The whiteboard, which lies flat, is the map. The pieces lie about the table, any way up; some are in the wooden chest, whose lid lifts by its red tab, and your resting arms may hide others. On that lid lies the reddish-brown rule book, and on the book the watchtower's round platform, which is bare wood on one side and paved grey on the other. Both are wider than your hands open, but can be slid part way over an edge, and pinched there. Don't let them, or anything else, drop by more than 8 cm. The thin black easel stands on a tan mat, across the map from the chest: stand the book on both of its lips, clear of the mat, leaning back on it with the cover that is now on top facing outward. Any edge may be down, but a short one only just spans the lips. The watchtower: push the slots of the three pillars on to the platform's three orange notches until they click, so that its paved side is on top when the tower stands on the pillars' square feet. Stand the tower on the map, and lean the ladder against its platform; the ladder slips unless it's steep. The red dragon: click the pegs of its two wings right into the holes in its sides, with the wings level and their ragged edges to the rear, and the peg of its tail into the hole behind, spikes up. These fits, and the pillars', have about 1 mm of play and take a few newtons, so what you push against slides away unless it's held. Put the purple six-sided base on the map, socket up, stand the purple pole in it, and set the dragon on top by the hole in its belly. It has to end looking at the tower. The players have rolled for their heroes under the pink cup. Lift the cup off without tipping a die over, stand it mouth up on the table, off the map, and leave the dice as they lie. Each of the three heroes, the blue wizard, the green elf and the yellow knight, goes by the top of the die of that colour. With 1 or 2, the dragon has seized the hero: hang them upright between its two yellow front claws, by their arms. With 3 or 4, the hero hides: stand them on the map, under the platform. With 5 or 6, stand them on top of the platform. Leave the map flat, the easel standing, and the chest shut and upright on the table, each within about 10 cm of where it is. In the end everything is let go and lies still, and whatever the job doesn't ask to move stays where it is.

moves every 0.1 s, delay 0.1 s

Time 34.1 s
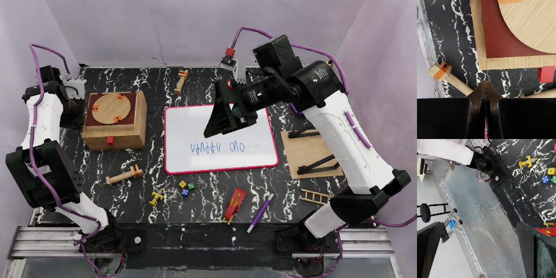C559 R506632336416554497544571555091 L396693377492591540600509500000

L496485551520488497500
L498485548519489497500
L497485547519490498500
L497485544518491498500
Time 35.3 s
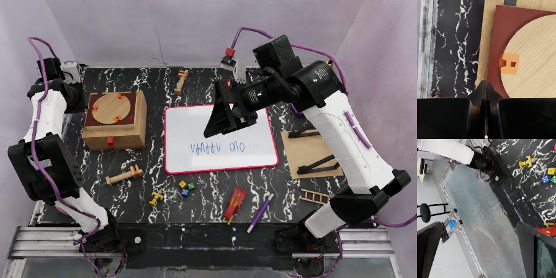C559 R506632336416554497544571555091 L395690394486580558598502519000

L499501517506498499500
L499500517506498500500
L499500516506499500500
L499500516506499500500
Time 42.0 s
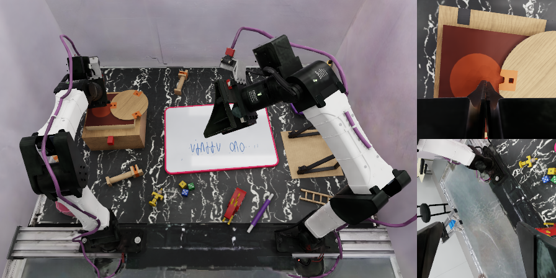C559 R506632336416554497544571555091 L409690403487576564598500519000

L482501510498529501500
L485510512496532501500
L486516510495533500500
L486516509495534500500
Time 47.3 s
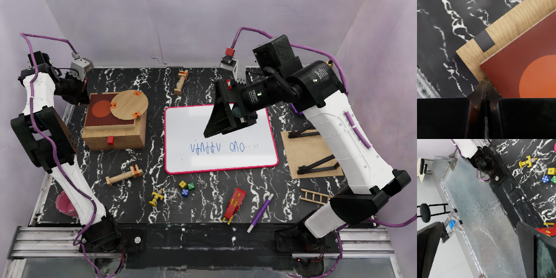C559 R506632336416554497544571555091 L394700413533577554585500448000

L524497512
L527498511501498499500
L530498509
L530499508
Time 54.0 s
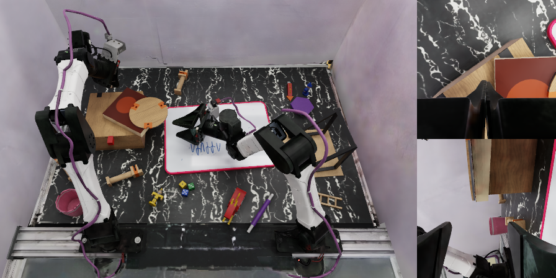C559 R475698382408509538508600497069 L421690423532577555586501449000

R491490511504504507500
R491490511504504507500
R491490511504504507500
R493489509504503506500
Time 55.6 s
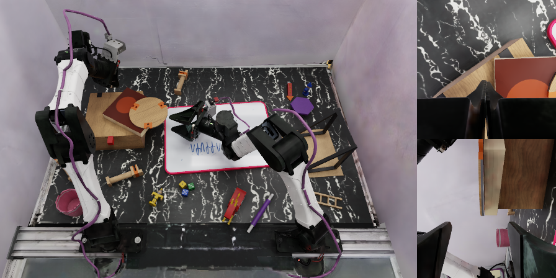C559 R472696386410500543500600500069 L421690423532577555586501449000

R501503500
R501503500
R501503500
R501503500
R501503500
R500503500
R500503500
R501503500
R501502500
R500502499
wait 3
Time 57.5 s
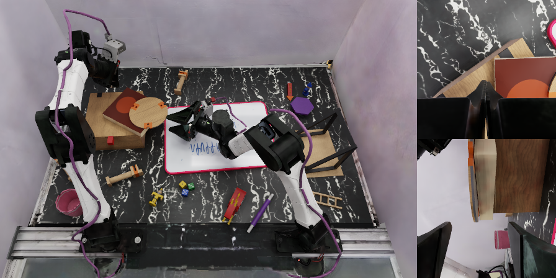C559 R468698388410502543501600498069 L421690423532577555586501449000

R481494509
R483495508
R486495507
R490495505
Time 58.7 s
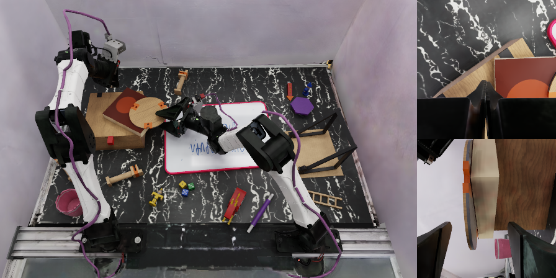C559 R460699392409502542501600498069 L421690423532577555586501449000

R496491502
R496491502
R496492501
R497495500
R499498500
hold
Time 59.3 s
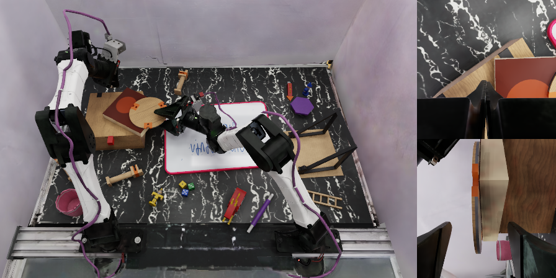C559 R458697392409500543500600500069 L421690423532577555586501449000

hold
hold
R501498501500500500460
R501498501500500500460
R501498500500500500460
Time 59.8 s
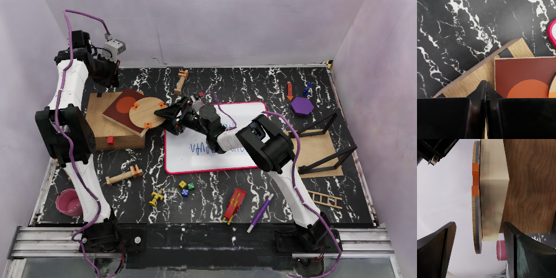C559 R458697392409500542500600500044 L421690423532577555586501449000

R501498500500500500469
R501498501500500500473
R501498501500500500489
R500499500
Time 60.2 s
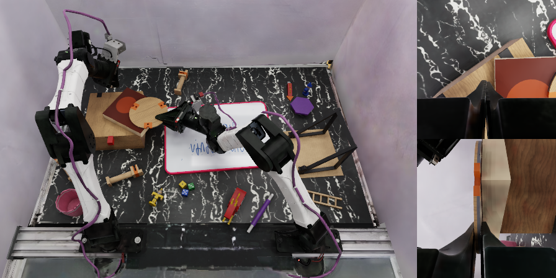C559 R458697392409500543499600500005 L421690423532577555586501449000

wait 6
R505488497 L500498491497494497500
R510477495 L501496482493487495500
R508464495504500496496 L501493474490481492500
R504453494509500494496 L499486471490476492500
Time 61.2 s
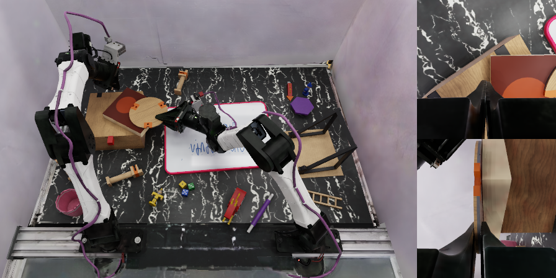C559 R459696392410502543501600498005 L421691421532578554588496453000

R498445498515502491496 L498485469488474492500
R494445500518504488496 L497489466486473492500
R495457505517511486496 L497495465485472492500
R498469508515516486496 L497500463483472491500
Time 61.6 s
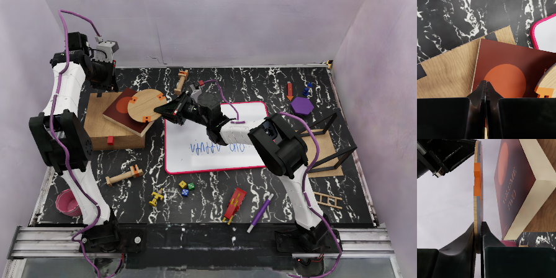C559 R459684392411507545511599508005 L422686413528579554595486472000

R504484510511521488496 L496502462483472491500
R510493514508524489496 L495500464483472492500
R516496519506527492496 L494502464483471492500
R521495521506529493496 L494503464483471492500
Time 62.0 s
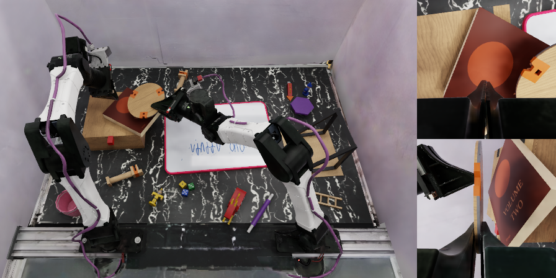C559 R458682394420514559527595513005 L423686404524584549597474497000

R525489520506530495496 L495505463483471492514
R527486517506530495496 L495506463483471492508
R527478514507529494496 L495506463484471492514
R527471512508529493496 L495507464484472492505
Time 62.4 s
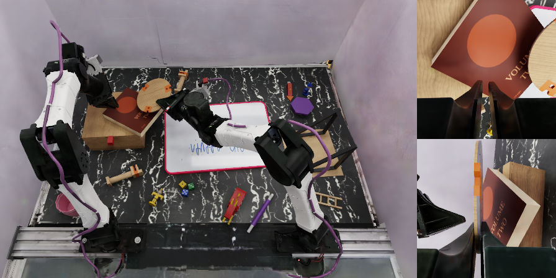C559 R462683399439518577538592509005 L424687395521588543592467523009

R524459504510525489496 L495508464484472492516
R520446498511522487496 L495509466484473493510
R515446497510516490496 L495508473486479495507
R512443487510513489496 L496508473486479495510
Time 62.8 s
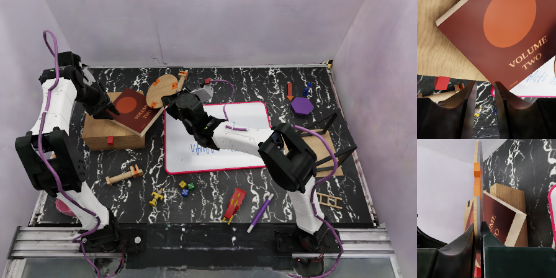C559 R467678400459520589552585505005 L424688386519591537580463547024

R512450479509510486496 L496509473486479495509
R511463478507508486496 L496509473487481496507
R509471469507506484496 L496509471487480496510
R510478464507506483496 L496509471487480495509
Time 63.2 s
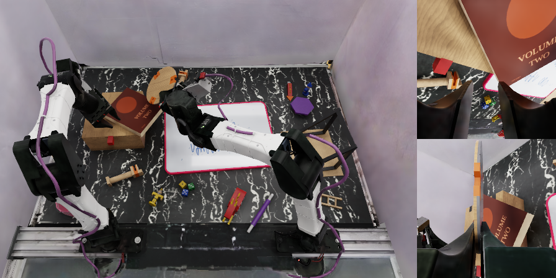C559 R467666394467519593564577507005 L424690381519593532569464562034

R511483469506506485496 L496510473487482496507
R512493466505505485496 L495510474487482496507
R515503466504505484496 L497511475487482495507
R517512467504506483496 L497512474487482495505
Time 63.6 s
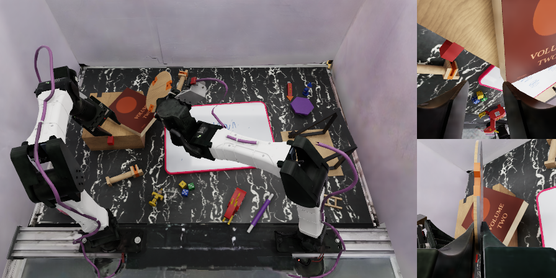C559 R467663383471519594574566510005 L424692375520594528557466575046

R517523466503506482496 L498511473487482495500
R517529467502506482496 L498510474487482495500
R519533469502506482496 L499511474487482494500
R518523479502506487496 L499508479489486496500
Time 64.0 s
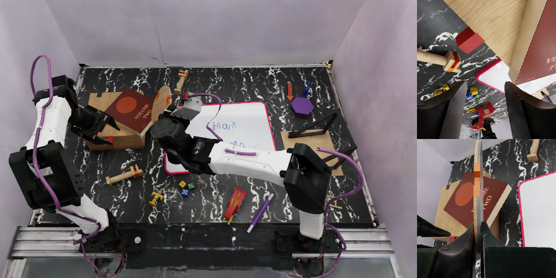C559 R469671371476522594586550510005 L424695369520595523541470586049

R515525484501505487496 L500510477488485495500
R512528488500505487496 L501512476488485494500
R510535489499505485496 L501514473487483494500
R502546496494503483496 L501516471487481493500
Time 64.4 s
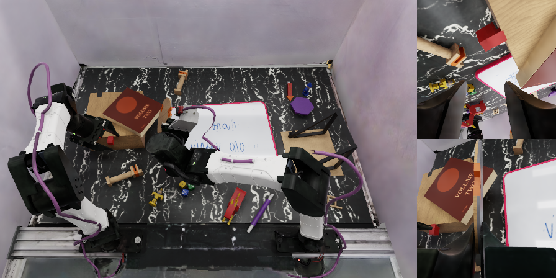C559 R471675366479524595591541509005 L424698364522596520531474592049

R494555505490501481496 L502517472487480492500
R492549510489501484496 L502514476488483493500
R494533507492501491496 L501516476488481492500
R501519504495501496496 L501519475487479492500
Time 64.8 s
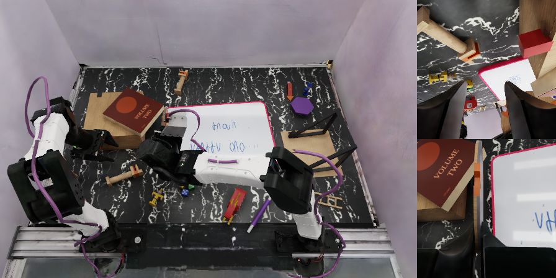C559 R468687366484534593596525508005 L425702357525596514514482597049

R502509502497502500496 L502521471486477491500
R500506502 L502519473486478491500
R499504503 L502515479489481493500
R499504503 L503514485491486494500
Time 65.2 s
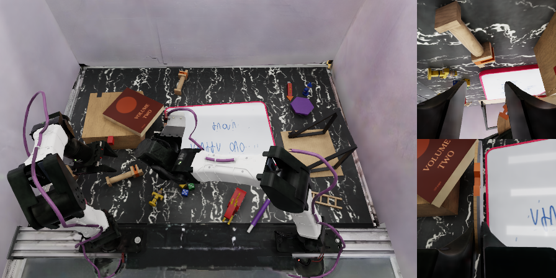C559 R469690366485537592597522507005 L425708349529595510494492599049

R499505503 L504513490493491496500
R499506502 L504512493494494497500
R499505501 L504512494495495497500
R499502501 L504512493495496497500
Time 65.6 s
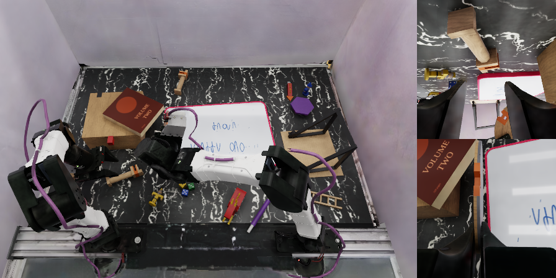C559 R469691367486538592597524505005 L426712347531595509485495599049

L505512493494496497500
R500497500 L505511493494496497500
L504509494494497497500
L504507493494498497500
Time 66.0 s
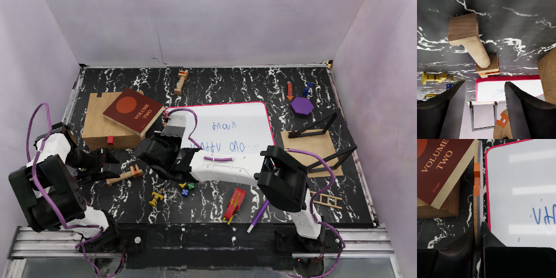C559 R469691367486538592597524505005 L426714347531595510483495598049

L504505493494498497500
L504505492494499497500
L504505492493499497500
L504505492493499497500
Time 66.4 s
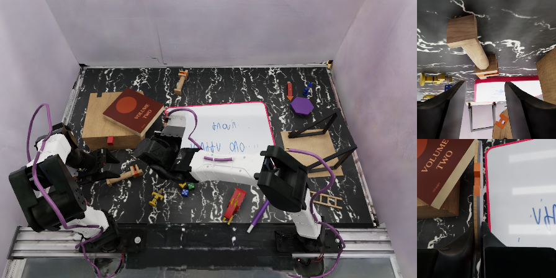C559 R469691367486538592597524505005 L426715347531595511482495598049

L504504492494499497500
L503503494496499498500
L502501494497499499500
L502500495
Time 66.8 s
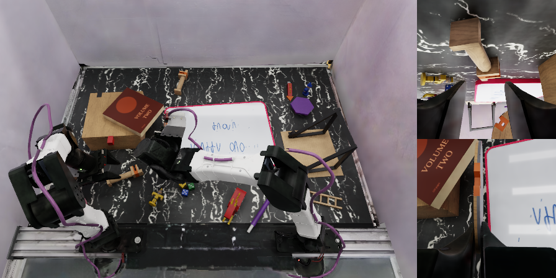C559 R469691367486538592597524505005 L426716347532594508481498598049

L502500496
L501500498
hold
hold
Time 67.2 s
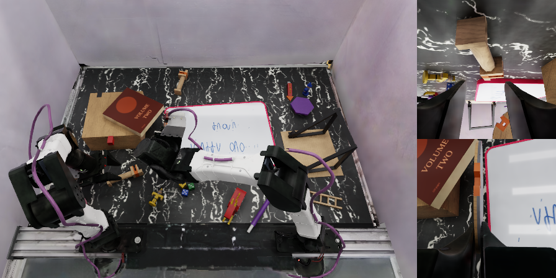C559 R469691367486538592597524505005 L427716346533594507480500598049

hold
L503508500
L505515500
L506519502
L503515506
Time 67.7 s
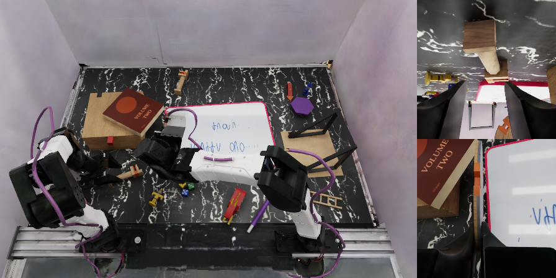C559 R469691367486538592597524505005 L429718344534594505480502598049

L501513510504500501500
L500511510504500501500
L501511510504500501500
L502509509503501501500
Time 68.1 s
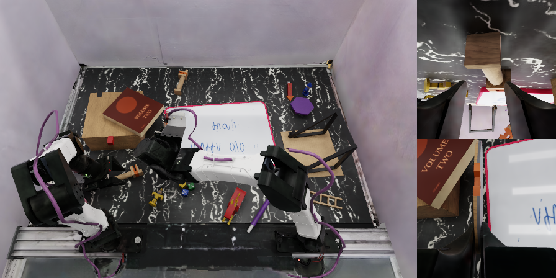C559 R469691367486538592597524505005 L430722344534594504480503598049

L502508509504501501500
L502508509504501501500
L501507508503500501500
L501506508503500501500
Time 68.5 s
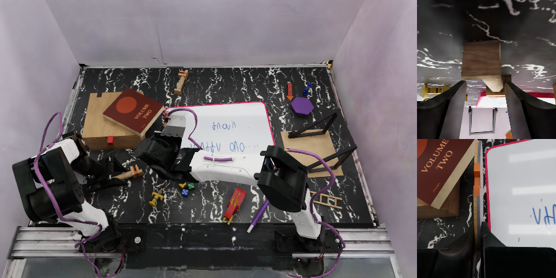C559 R469691367486538592597524505005 L431724344534594504480503598049

L500505509503500501500
L500504508503500501500
L500503507503501500500
L500502507503501500500
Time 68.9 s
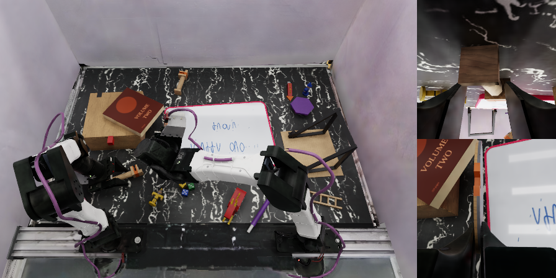C559 R469691367486538591597524505005 L431726345533594505480502598049

L500502506
L500501506503501500500
L500500505
L500500504
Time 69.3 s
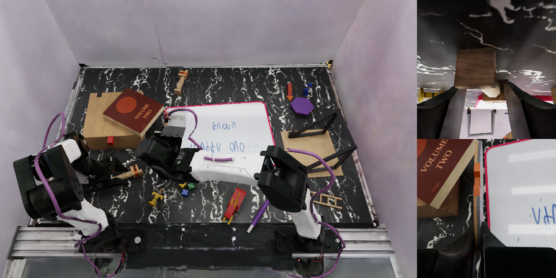C559 R469691367486538591597524505005 L431726346533594506480501598049

L500500502
hold
hold
hold
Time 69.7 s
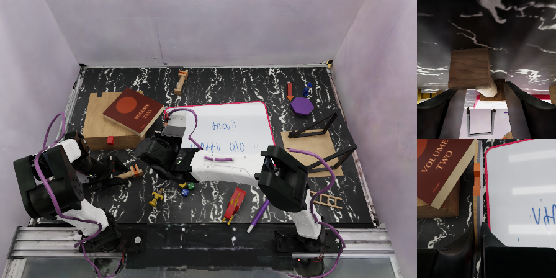C559 R469691367486538592597524505005 L431726346533594507480500598049

hold
L500500500500500500460
L500500500500500500460
L500500499500500500462
L500500499500500501481
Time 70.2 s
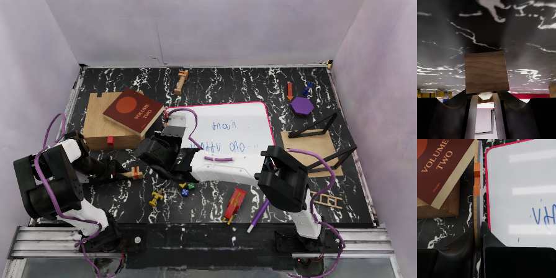C559 R469691367486538592597524505005 L431726346534594507480500598020

L500500499500500501481
L500500499500500501481
hold
hold
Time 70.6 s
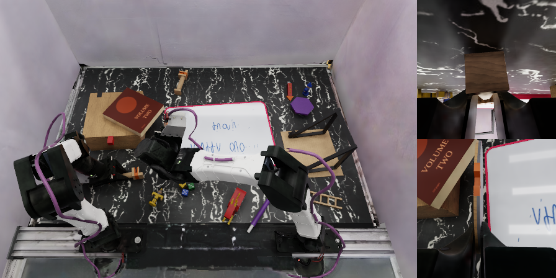C559 R469691367486538592597524505005 L431726346534594507480500598020

hold
hold
hold
hold
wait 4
